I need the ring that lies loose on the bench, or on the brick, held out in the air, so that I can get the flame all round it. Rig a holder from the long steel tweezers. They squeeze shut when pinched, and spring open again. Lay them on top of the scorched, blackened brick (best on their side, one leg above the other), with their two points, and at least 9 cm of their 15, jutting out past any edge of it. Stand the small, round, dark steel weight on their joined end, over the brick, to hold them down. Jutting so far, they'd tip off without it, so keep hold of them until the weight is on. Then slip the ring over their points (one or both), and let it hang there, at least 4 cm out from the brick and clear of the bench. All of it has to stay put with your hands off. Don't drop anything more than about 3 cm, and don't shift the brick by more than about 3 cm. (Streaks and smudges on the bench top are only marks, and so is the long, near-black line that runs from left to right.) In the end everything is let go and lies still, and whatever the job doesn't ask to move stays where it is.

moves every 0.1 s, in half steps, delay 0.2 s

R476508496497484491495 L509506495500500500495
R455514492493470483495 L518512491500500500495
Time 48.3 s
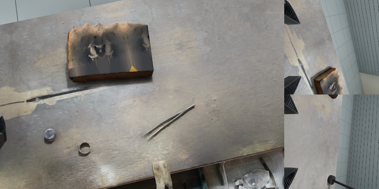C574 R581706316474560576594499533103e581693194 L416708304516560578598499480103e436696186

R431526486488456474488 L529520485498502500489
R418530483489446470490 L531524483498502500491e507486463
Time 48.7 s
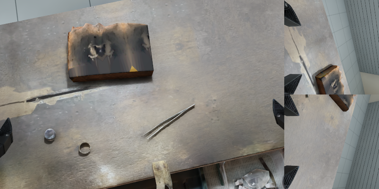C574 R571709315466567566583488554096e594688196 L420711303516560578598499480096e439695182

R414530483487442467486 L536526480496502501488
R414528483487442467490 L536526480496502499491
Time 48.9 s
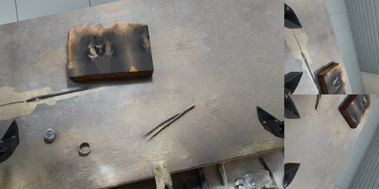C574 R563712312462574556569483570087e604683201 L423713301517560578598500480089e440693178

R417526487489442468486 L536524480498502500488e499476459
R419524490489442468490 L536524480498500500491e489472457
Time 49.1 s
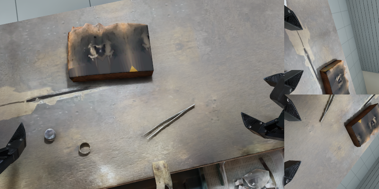C574 R554716310460581544551480584080e613678211 L426715299517561577598500479083e441692175

R421524490491444468486 L535528476496502501488
R420520494493444468490 L536526478496504501491
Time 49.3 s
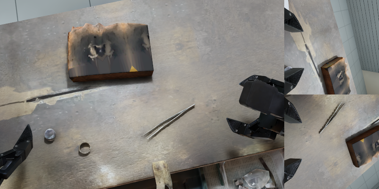C574 R545719307461587531530480593072e618673226 L430717298517561577598500479076e442690171

R418520494491442468486 L536526480496502501488
R415518497491442468490 L536524482498502500491e485474469
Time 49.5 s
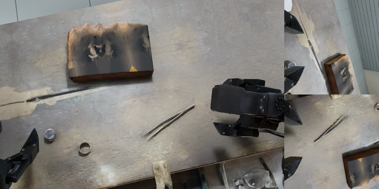C574 R537722305466592520509481598065e618669241 L433720296517562576598500478070e441687168

R414520495491442468486 L536524480498502500488e475470467
R414522495491442468490 L531530475496502501491
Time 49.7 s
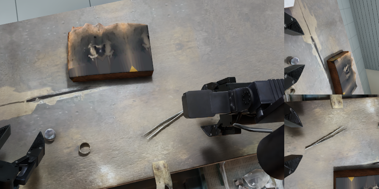C574 R529725303474596510487486598058e613666254 L436722295517563576598500478063e441685165

R429518498495452473489 L532524481496502499491
R445514500496464479493 L525520484498502500494e476482484
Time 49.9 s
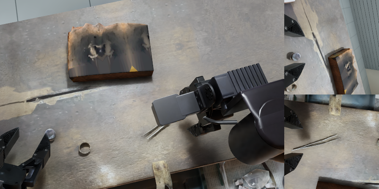C574 R521728302483599501465493593050e604665266 L439724293517563576598500478057e440683162

R471506501498482489495e461474540 L514510492e475486490
R491500505501494496500e488478520 L504508490
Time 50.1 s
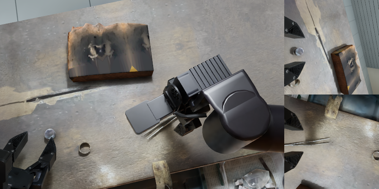C574 R514730301492600497450499587044e595664274 L442726292517563575597500478051e439681161

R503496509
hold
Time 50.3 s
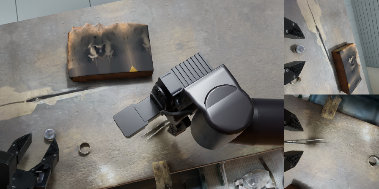C574 R512730301495600495446501584042e592662277 L443727291518564575597500477049e437680159

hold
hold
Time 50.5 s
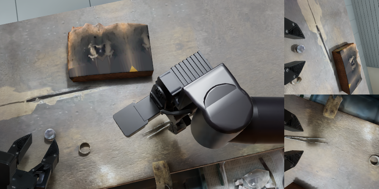C574 R512730302496600496446501584041e592661278 L443727290518564575597500477049e437680159

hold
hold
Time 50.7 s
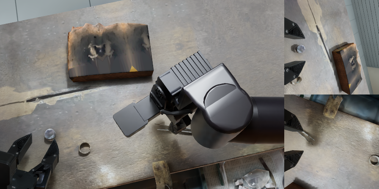C574 R512730302496600496446501584041e592661278 L443727290518564575597500477049e437680159

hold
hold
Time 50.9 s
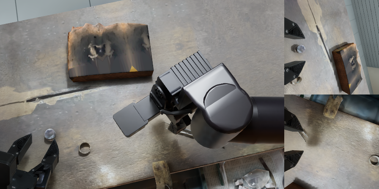C574 R512730302496600496446501584041e591661278 L443727290518564575597500477049e437680159

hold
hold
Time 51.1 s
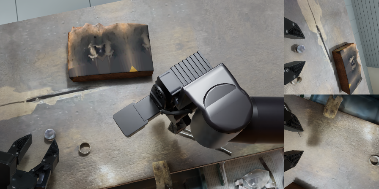C574 R512730302496600496446501584041e591661278 L443727290518564575597500477049e437680159

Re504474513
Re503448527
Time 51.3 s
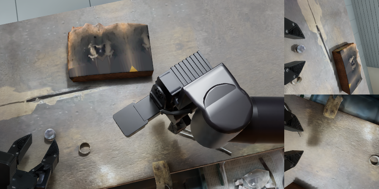C574 R512730302496600496446501584041e591661278 L443727290518564575597500477049e437680159

R503496507e502434533
R505496505e498428532
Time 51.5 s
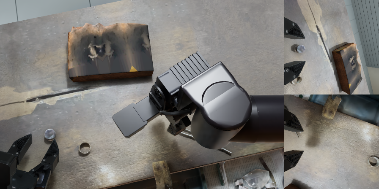C574 R511730301496600495446502584041e591658280 L443727290518564575597500477049e437680159

R507498507e496422532
R506498511e492414531
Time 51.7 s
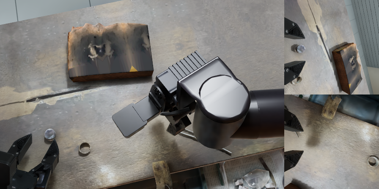C574 R511730301495600495445502584041e591653282 L443727290518564575597500477049e437680159

R506498509e487408530
R509500508e488422524
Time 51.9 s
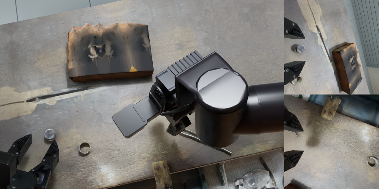C574 R511730301495600495445502583041e591647285 L443727290518564575597500477049e437680159

R510500504
R508500501
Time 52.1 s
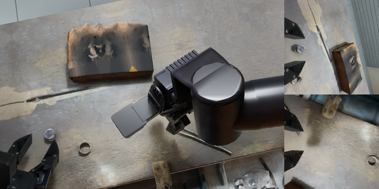C574 R511730301496600496445501583041e590642287 L443727290518564575597500477049e437680159

R504502499
R503502496
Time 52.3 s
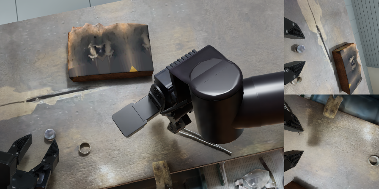C574 R511730302496600496445501583041e589640288 L443727290518564575597500477049e437680159

R503502496
R503502494
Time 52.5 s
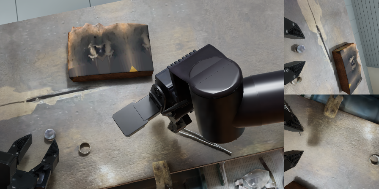C574 R512730302496600497445500584041e589638288 L443727290518564575597500477049e437680159

R501502496
hold
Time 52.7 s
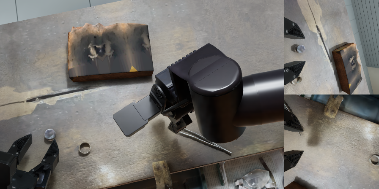C574 R512730302496600497445501584041e589637288 L443727290518564575597500477049e437680159

hold
hold
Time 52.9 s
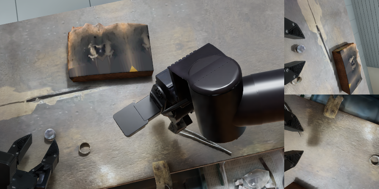C574 R512730302496600496446501584041e589637288 L443727290518564575597500477049e437680159

hold
R511502494500518502500
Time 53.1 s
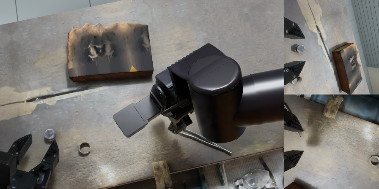C574 R512730302496600496446501584041e589637288 L443727290518564575597500477049e437680159

R522504490500536502500
R534506480498552502500
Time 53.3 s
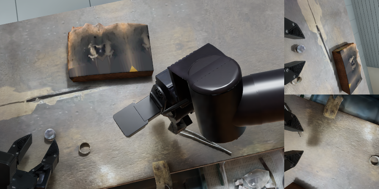C574 R512730302496600497448501585041e589638288 L443727290518564575597500477049e437680159

R537508474498562502500
R537510472497566504500
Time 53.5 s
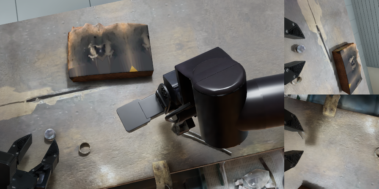C574 R515730301495600498462500592041e591641286 L443727290518564575597500477049e437680159

R536510470497566504500
R549500484502578502500e524486492
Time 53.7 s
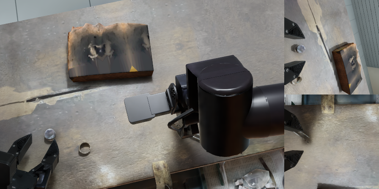C574 R519731299495600498482501598041e592647284 L443727290518564575597500477049e437680159

R560494480502592500500e546484480
R561488476500594500500e559476474
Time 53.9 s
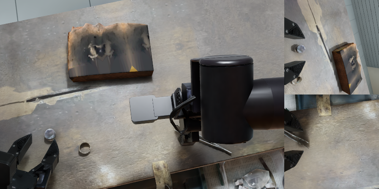C574 R521734296493600498494501600041e593648284 L443727290518564575597500477049e437680159

R561484476500596500500e566470469
R555480489501580496500e555474475
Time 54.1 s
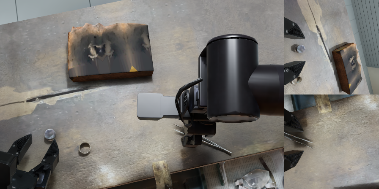C574 R523735295492600500508501600041e595647283 L443727290518564575597500477049e437680159

R548482502499558494500e540480481
R535490508499532494500e522488490
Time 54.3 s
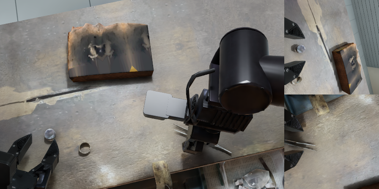C574 R525735292490599501526502597041e599645281 L443727290518564575597500477049e437680159

R515498507500508498500
hold
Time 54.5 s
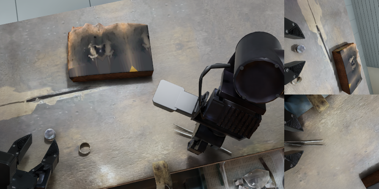C574 R529733292492600502542501591041e602644280 L443727290518564575597500477049e437680159

hold
hold
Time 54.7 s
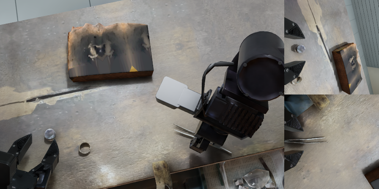C574 R530733293493600502544501590041e603643279 L443727290518564575597500477049e437680159

hold
R498520502500502500490 L500520510
R498540502500502500490 L501540518
R497542495498500500492 L504550525498500500494
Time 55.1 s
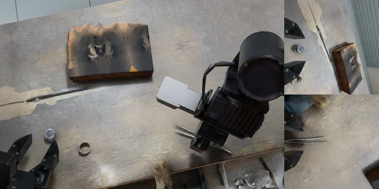C574 R530734293493600503544501590040e603644279 L444728291518564575597500477049e437680160

R499534492e493502505 L505548529500500500494e466518531
R499526496e495494505 L505534529502500500495e461512526
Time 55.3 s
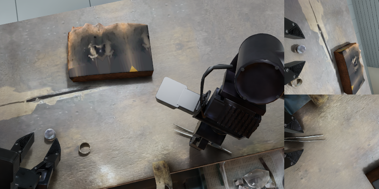C574 R530738294493600503544500590033e602645279 L444732292518564575597500477049e436681161

R504520499 L503528519
R500510500 L502512513
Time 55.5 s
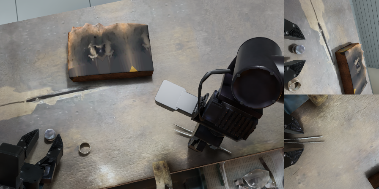C574 R529741293492600503545501589032e602646279 L444737295518564575597500477045e434683164

R500506498 L501502506
R498502498500500500468 L499498504500500500460
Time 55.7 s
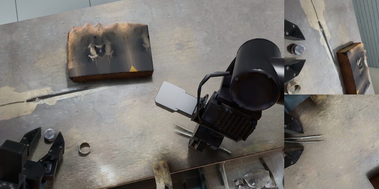C574 R530742294493600503544501590032e602645279 L445739297518564575597500477043e432684165

R500502498500500500468 L500500502500500500460
R501502496498500500478 L500498502500500500467
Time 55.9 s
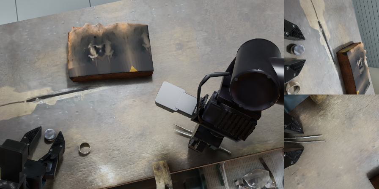C574 R530742294493600503544501590027e602646279 L445739297518564575597500477038e432684166

R501502496498500500495 L500498502500500500477
R500502498500500498495 L500498502500500500477
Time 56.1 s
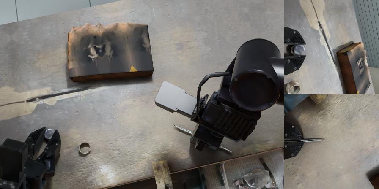C574 R530742294493600503544501590006e602646279 L445739297518564575597500477023e431684166

R500502498500500498495 L500498502500500500477
hold
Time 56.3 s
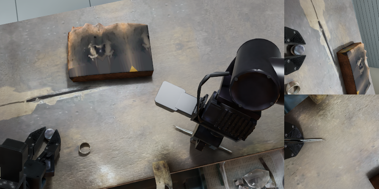C574 R529742294493600503544501590006e601646279 L444739297518564574597500477023e431684166

hold
hold
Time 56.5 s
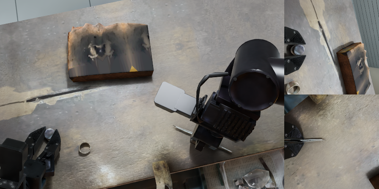C574 R529742294493600503544500590006e601646280 L445739297518564574597500477023e431684166

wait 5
R498484500502496500495 L500490500
R496466501504492499495 L500482500
R483454513521472494495 L502470502
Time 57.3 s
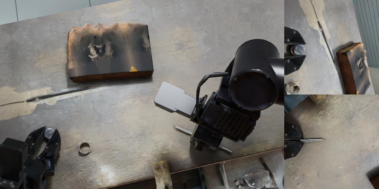C574 R529742293493600503544500590006e601645280 L445739297518564574597500477023e431684166

R472450523536454490495 L504464503e481498505
R458452517540446493495e460456533 L506454509e476502512
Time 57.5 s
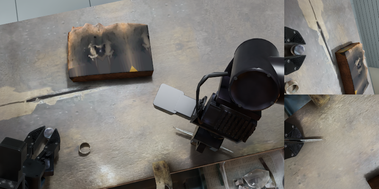C574 R529739294494600506539497592006e600644281 L445737297518565574597500477023e431684166

R460458521542446493495e462450532 L508450514
R457464523543446497495 L514444523502502500490
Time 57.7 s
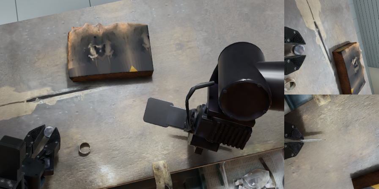C574 R526734296496598518523483596006e597641283 L445733297518565574597499477023e430684167

R453470524542446505495 L519442528
R450476518539446507495 L526446537504502501490
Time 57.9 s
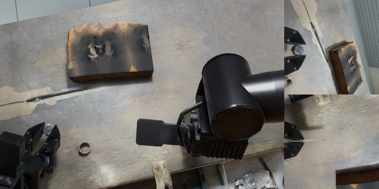C574 R522730299492594533504468595006e594637286 L446729298518565573597500476023e428686170

R453480514537448507495e499460506 L535452543e494534568
R453486512537448511495e505442505 L540464548504504499490e497534575
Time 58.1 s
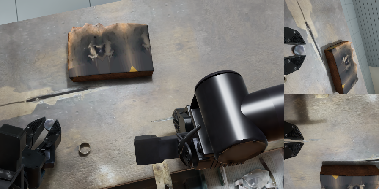C574 R516727303482588545487453587006e593636286 L448724300518566573597500476023e428689175

R458488519536446513495 L540472552504504501490
R465496516532448516495 L542482550
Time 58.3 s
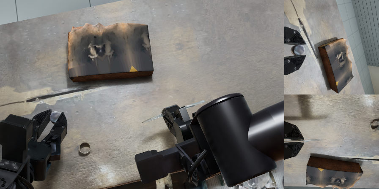C574 R510725305469579552474440575006e594633287 L452720304519565573597500475023e428692181

R468498521531450520495 L546484553502502498490
R473504528531452522495 L546488551e510518569
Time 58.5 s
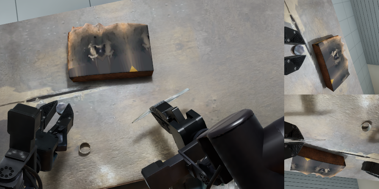C574 R503723307453569555464428560006e595627287 L456719308519565573597500474023e429695189

R468506531531452522495 L544488550502502498490e511514567
R466510533524452527495 L542490550
